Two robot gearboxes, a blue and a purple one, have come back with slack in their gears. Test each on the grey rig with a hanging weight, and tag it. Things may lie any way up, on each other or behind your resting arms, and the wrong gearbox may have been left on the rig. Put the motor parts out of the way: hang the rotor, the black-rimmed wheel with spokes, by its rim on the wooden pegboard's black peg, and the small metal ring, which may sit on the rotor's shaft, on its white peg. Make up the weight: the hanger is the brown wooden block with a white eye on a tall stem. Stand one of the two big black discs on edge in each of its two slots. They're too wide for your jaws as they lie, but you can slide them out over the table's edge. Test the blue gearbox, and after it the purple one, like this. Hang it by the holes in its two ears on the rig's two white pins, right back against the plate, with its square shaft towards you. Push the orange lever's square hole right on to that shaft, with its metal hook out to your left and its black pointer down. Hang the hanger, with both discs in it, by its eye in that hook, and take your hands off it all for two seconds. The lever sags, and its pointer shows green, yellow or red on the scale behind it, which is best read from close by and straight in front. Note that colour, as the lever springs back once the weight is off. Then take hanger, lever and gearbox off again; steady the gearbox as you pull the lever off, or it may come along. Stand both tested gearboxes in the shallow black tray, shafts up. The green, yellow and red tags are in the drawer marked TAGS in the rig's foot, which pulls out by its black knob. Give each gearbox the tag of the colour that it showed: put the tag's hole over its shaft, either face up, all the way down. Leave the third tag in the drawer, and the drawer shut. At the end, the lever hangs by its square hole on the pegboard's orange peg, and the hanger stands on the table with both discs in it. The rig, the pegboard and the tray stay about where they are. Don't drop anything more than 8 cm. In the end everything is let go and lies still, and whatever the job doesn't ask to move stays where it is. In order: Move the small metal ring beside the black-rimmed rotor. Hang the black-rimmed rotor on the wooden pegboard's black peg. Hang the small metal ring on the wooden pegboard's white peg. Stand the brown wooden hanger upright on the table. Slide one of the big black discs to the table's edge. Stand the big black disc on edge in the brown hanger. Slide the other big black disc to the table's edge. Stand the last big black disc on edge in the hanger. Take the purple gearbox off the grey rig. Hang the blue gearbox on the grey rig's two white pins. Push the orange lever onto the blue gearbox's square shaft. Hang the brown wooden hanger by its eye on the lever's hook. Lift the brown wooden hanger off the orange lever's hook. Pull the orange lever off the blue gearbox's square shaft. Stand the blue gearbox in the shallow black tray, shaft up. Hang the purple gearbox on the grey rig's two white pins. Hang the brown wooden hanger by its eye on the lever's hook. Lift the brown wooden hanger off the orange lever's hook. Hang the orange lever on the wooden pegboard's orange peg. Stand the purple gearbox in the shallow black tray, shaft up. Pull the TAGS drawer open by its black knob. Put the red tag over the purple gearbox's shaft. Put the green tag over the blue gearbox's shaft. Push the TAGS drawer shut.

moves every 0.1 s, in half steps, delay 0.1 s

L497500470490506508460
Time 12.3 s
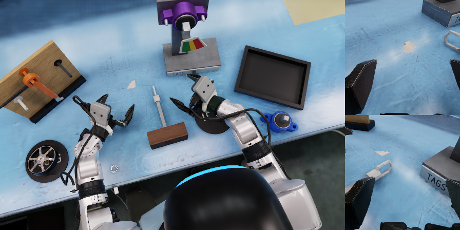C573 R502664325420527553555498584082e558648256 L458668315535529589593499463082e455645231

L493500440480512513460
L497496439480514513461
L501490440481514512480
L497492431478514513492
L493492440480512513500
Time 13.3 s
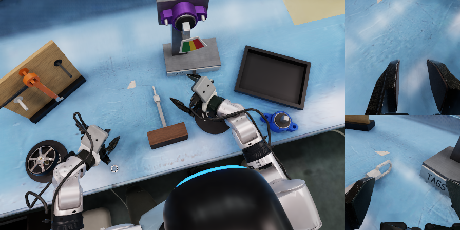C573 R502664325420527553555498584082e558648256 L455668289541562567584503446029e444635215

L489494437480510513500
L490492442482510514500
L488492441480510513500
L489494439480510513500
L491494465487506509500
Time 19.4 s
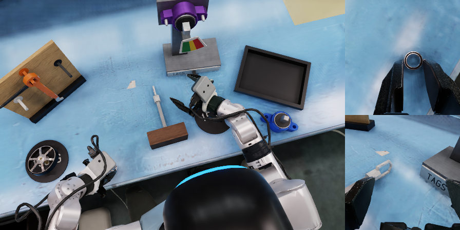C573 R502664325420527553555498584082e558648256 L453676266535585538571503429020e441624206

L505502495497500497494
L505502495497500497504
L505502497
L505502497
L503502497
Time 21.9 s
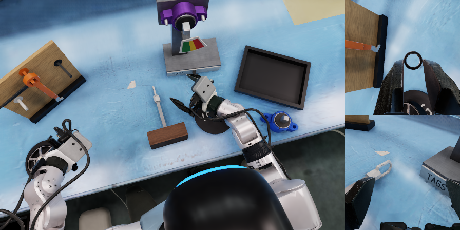C573 R502664325420527553555498584082e558648256 L431652287499563578562562451020e439624207

L447464536542496536500
L451466529542496536500
L452468525542498536500
L455470522542498536500
L458474518540498535500
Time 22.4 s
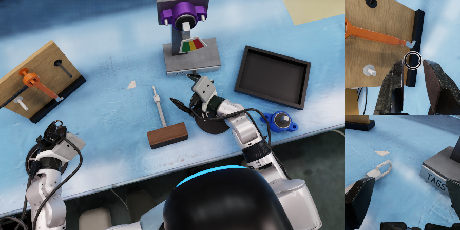C573 R502664325420527553555498584082e558648256 L421650292484538591547584473020e442628207

L459476514540498535500
L460478512540498535500
L462480511539498533500
L465482509538498530500
L478482507527500523500
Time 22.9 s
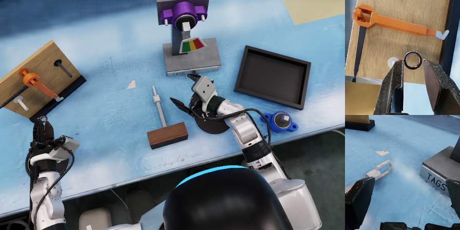C573 R502664325420527553555498584082e558648256 L411648294475508596527596499020e444633211

L483484508519500515500
L487482511513502512500
L484482514514502510500
L486484513512502509500
L486480513512500509500
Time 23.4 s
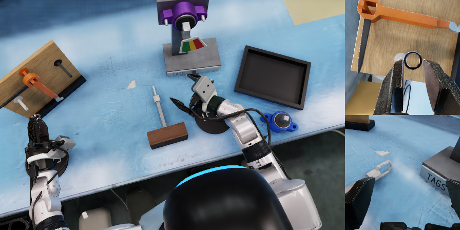C573 R502664325420527553555498584082e558648256 L407649296474497596518598508020e443634216

L486480513512500509500
L487478511513502507500
L492480508509502506500
L499480506507502504500
L500478506507502504500
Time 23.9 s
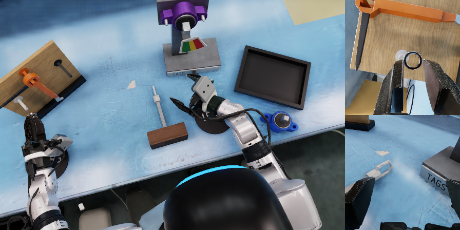C573 R502664325420527553555498584082e558648256 L404649297473493596515598511020e442634220

L500478506509502504500
L500478506509502504500
L502478507507502504500
L501482504505502503500
L501484504
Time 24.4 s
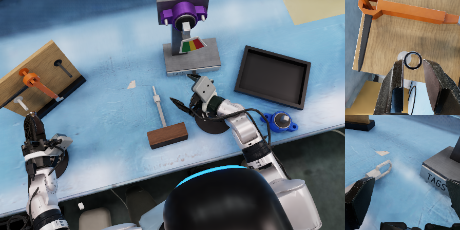C573 R502664325420527553555498584082e558648256 L405648297474491596514598513020e442634220

L500490502
L500494502
hold
hold
hold
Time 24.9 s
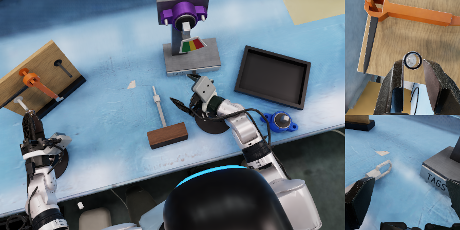C573 R502664325420527553555498584082e558648256 L405647298474490596513598514020e441634221

hold
L495498503
L493498504502502500500
L485500511
L484506512
L490510508
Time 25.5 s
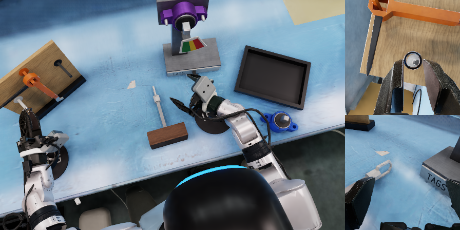C573 R502664325420527553555498584082e558648256 L403645300476487596513598516020e440633223

L490512506
L487508511
L482510512
L486512507494498500500
L486518505494496500500
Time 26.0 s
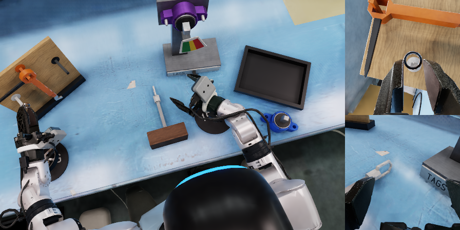C573 R502664325420527553555498584082e558648256 L402644302478486596513598517020e439632227

L486522505494496500500
L486520505494496500500
L490520499494496499500
L492520498492496498500
L492512498494496499500
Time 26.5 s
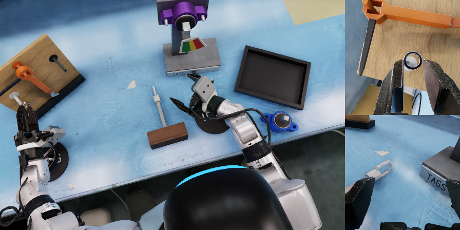C573 R502664325420527553555498584082e558648256 L401646303478486597513598517020e439632231

L492512498494496500500
L492510500496496501500
L492508498
L494506499
L496504499
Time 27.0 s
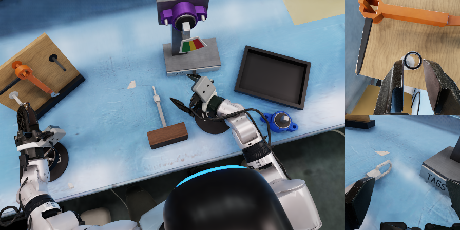C573 R502664325420527553555498584082e558648256 L400647303477488597513598516020e439632231

L496502499
hold
hold
hold
hold
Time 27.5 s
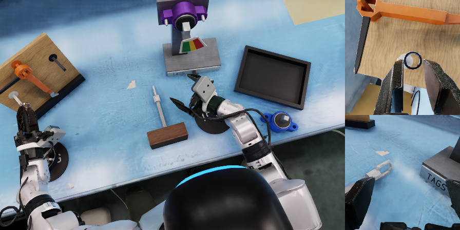C573 R502664325420527553555498584082e558648256 L400647303476488596513598515020e439632231

hold
hold
hold
hold
hold
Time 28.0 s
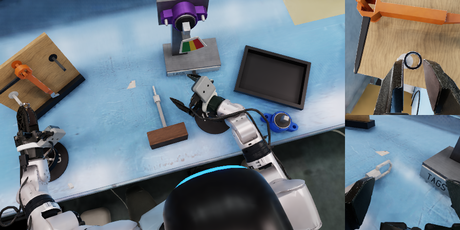C573 R502664325420527553555498584082e558648256 L400647303476488596513598515020e439632231

hold
hold
hold
hold
hold
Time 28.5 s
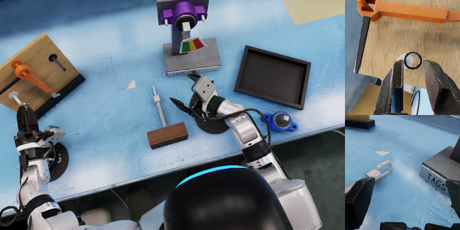C573 R502664325420527553555498584082e558648256 L400647303476488596513598515020e439632231

hold
hold
hold
hold
hold
hold
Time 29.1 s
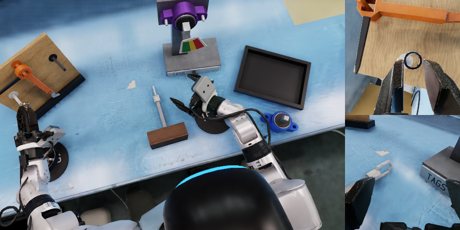C573 R502664325420527553555498584082e558648256 L400647303476488596513598515020e439632231

hold
hold
hold
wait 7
L500500500500500500515
L500500500500500500515
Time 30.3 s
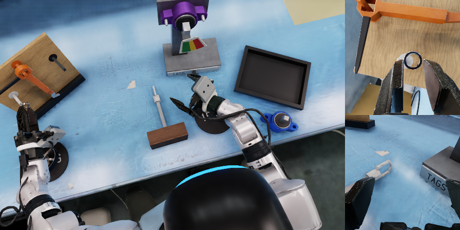C573 R502664325420527553555498584082e558648256 L400647303476489596513598515022e439632231

L500498500500500500510
L507496504
L509494504
L508498502
L504502501
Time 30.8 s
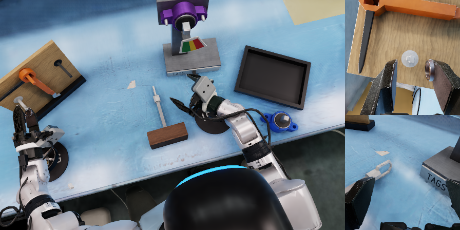C573 R502664325420527553555498584082e558648256 L399647303475489596512598515034e439632230

L519504474
L532506448499500498500
L530496454
L525484467499492487488
L521488460489484477488
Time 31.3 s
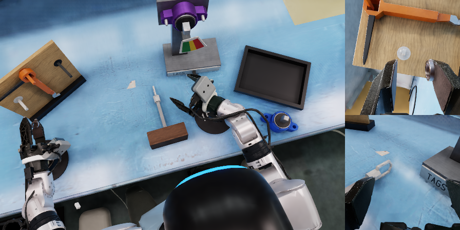C573 R502664325420527553555498584082e558648256 L404649295475492596514598512031e441633219

L517488459486480467493
L509478471486478467500
L505482474484478467500
L506490470482478466500
L504494470482476466500
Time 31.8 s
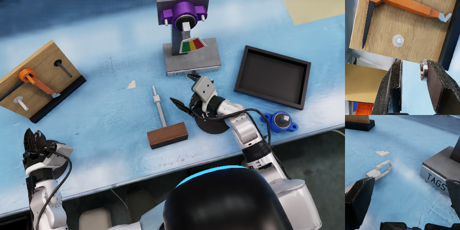C573 R502664325420527553555498584082e558648256 L407648287462512592536593502022e447632206

L503498472480476466500
L501502471478476465500
L499504471478476465500
L499506473478476465500
L498506475477476467500
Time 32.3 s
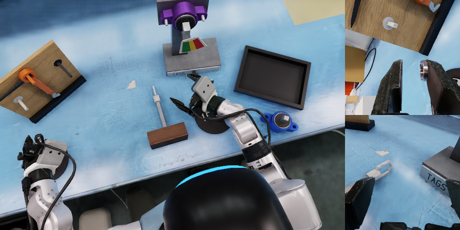C573 R502664325420527553555498584082e558648256 L409648282455537581560580496022e447631204

L498510475476476467500
L496514474476474467500
L496516476476474465500
L496520476476474465500
L497522479476474465500
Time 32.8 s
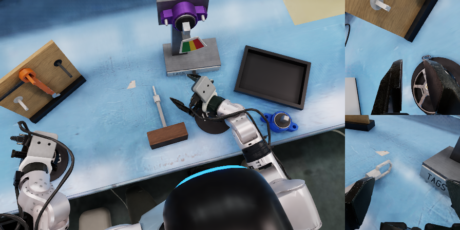C573 R502664325420527553555498584082e558648256 L410648280457561567579561495022e441629211

L497524479474472464500
L494526476472472464500
L494526474472472464500
L496526474475472462500
L498524477475472462500
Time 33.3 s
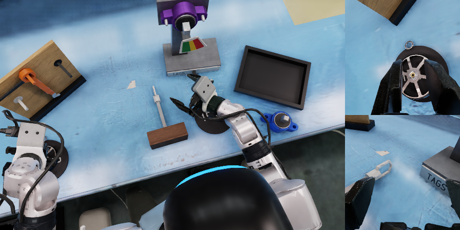C573 R502664325420527553555498584082e558648256 L410650279466581549592538501022e434622222

L498524477474474464500
L501524480474474464500
L507524481475474461500
L511526480476474459500
L504526478475474462500
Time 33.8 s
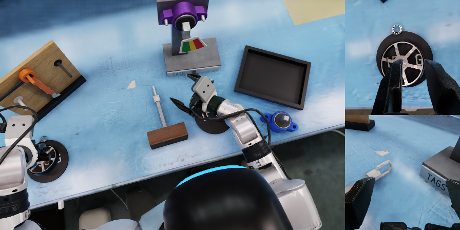C573 R502664325420527553555498584082e558648256 L411653277483594530598514512022e430611230

L500524477472474464500
L496524474472474466500
L493524469469474467500
L488526466469474469500
L488526468469474469500
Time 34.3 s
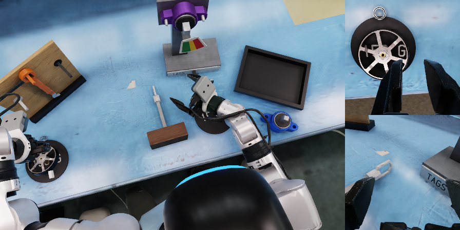C573 R502664325420527553555498584082e558648256 L413655277509598515596487526022e430604240

L483520469475482483500
L479510470482488499500
L483504477491494504500
L490502491495498505500
L491502494495498505500
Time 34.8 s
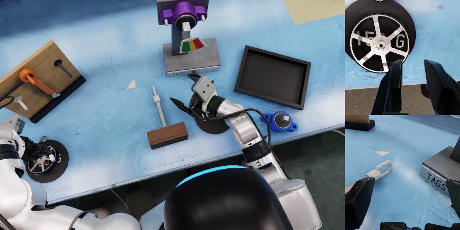C573 R502664325420527553555498584082e558648256 L413657274520598506591479536022e432603248

L490502491495498505500
L493500496
hold
hold
hold
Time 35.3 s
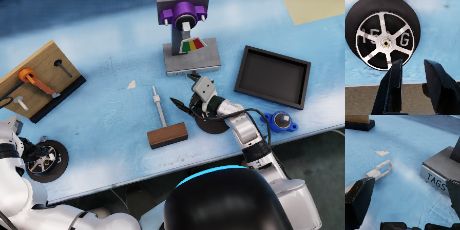C573 R502664325420527553555498584082e558648256 L411657273518598504591482538022e432604249

hold
L505504503497498505500
L507506506496494509500
L512508511493492511500
L517508515493490511500
L515508512493490511500
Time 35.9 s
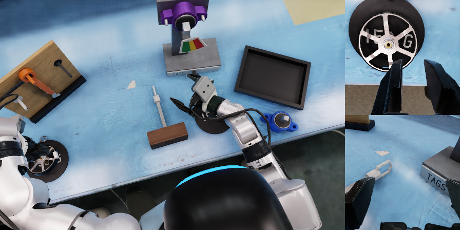C573 R502664325420527553555498584082e558648256 L412659274511599500591490541022e433604249

L515506512495490511500
L514520508497494505500
L518536501
L507542496
L509538506
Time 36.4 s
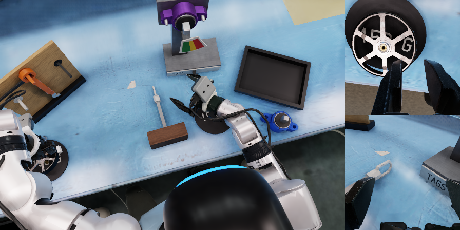C573 R502664325420527553555498584082e558648256 L413663274504600495589499545022e434605252

L506532508
L505526505
L505518505
L505514503
L505508503
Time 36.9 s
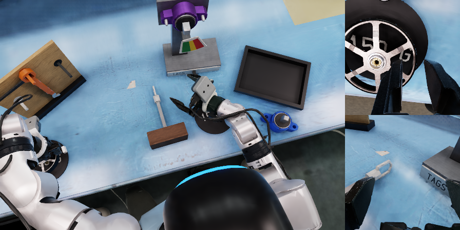C573 R502664325420527553555498584082e558648256 L414669275504600496589498545022e434608252

L506504501e500492500
L505502503503500497478
L506502501503500497478
L502502499500498498492
hold
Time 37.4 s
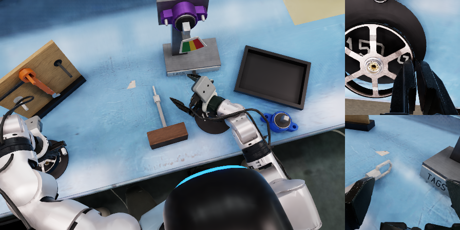C573 R502664325420527553555498584082e558648256 L414670275505600497589497545002e434608252

hold
hold
L502468500500502500499
L502434500501502502499
L505434505504512516499
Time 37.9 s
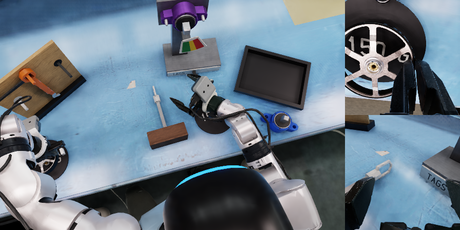C573 R502664325420527553555498584082e558648256 L414667275504600498589497545002e434607251

L511454513510522527499
L520472526515528529499
L522474537519530530499
L515478539521530532499
L509480535523530533499
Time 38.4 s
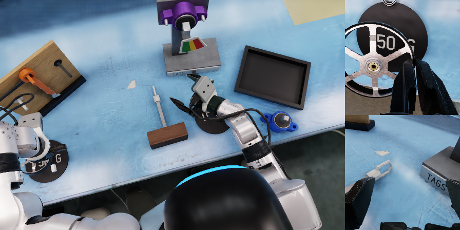C573 R502664325420527553555498584082e558648256 L415660275483598501594516531002e430604242

L509482531520530534499
L509480531520530536499
L512478532520528536499
L513476530519526538499
L513476530519526538499
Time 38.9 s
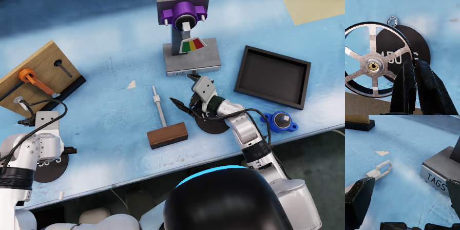C573 R502664325420527553555498584082e558648256 L416659279460590517591539512002e429604236

L510478527519526538499
L504478524519526538499
L500476525519526540499
L501476527519528540499
L503478528518528542499
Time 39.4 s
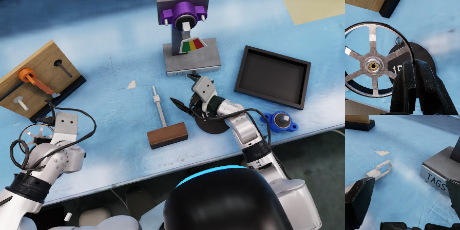C573 R502664325420527553555498584082e558648256 L419657282443575535580560500002e429606234

L510480532519528540499
L512480534519528540499
L513482536519528540499
L515486539519528540499
L520488544519528540499
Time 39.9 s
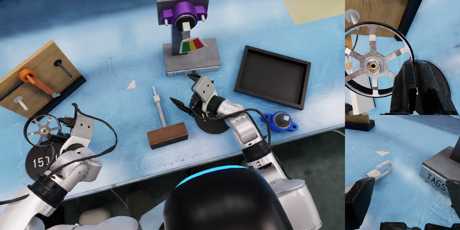C573 R502664325420527553555498584082e558648256 L421656287435553554560580492002e430611235

L521490547518528542499
L526492552518528542499
L527494556520526544499
L531498564518526542499
L534500567518526542499
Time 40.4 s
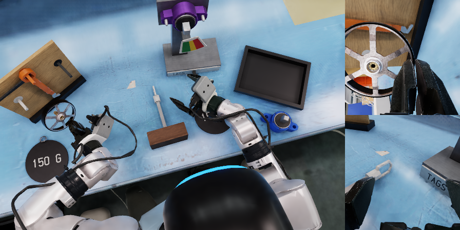C573 R502664325420527553555498584082e558648256 L428658297437530572534594491002e434621240

L522496545513518530499e524532521
L521498540512516526499e523530516
L521494540512514524499
L525494546514516524499
L518494534512512518499
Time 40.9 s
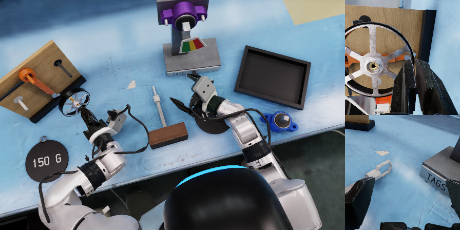C573 R502664325420527553555498584082e558648256 L434660307443512581513599494002e439628246

L510492532509510513499
L507492531508508510499
L505492528508508508499
L506492524508508508499
L506490524509508506499
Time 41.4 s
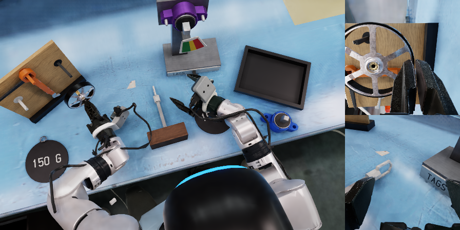C573 R502664325420527553555498584082e558648256 L434662312447505585504600496002e442630250

L508490527509508506499
L508490525509508506499
L507490520507506506499
L507490514505504503499
L507488512506504501499
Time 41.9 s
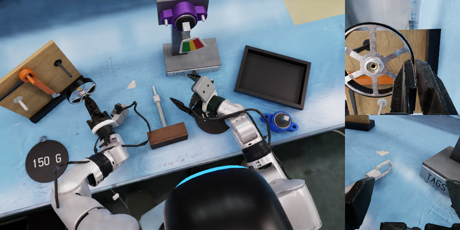C573 R502664325420527553555498584082e558648256 L434662315449502586499600497002e444630252

L510488511506504500499
L510488511506504500499
L508488508506502500499
L508486508506502501499
L506488508
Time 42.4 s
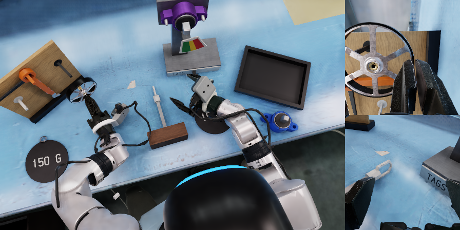C573 R502664325420527553555498584082e558648256 L435662316450501587500600498002e444630252

L503490505
L501496502
hold
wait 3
L499500504501494496499
L500500508504490493499
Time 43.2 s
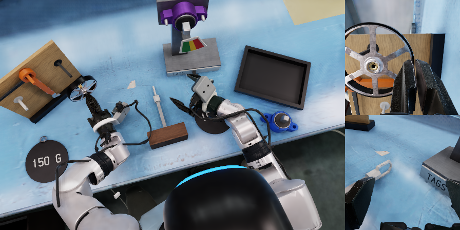C573 R502664325420527553555498584082e558648256 L435661317450499587499600500002e444630252

L498500510504486491499
L492502508502482490499
L484502512501488494499
L475502516499492498499
L472504520
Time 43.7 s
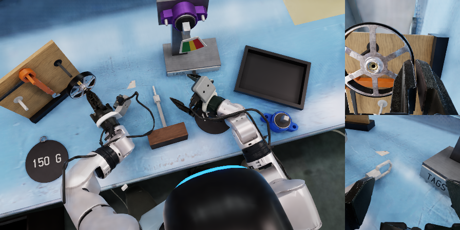C573 R502664325420527553555498584082e558648256 L435660320443499582503600504002e448631255

L476504523
L478504523
L478502523
L486502515
L488502513
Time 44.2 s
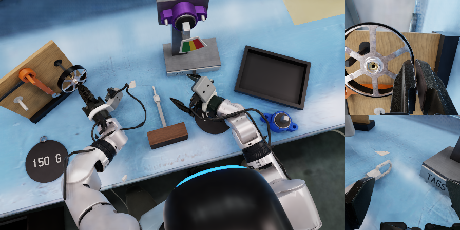C573 R502664325420527553555498584082e558648256 L429660324442500581504600503002e448630258

L490502514
L488500515
L489502512
L494508507
L499512504
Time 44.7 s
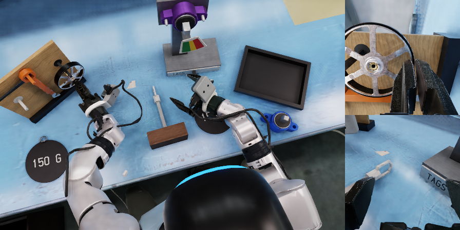C573 R502664325420527553555498584082e558648256 L426660327442500581504600503002e449630259

L501516502
L500512500
L498508500
L497506497
L499506498
